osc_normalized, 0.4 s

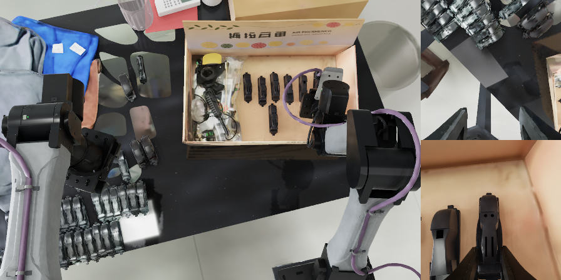R 437 -354 22, 71 -25 -66, -33 -94 0, 17. L 283 163 255, -9 -15 -98, 86 -51 0, 42. Camera 96 5 1005, 27 -6 -96, -21 -98 0

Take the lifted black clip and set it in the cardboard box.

[-0.022, 0.006, 0.056, 0.013, -0.001, -0.009, 0.39, 0.000, 0.000, 0.000, 0.000, 0.000, 0.000, 0.05]
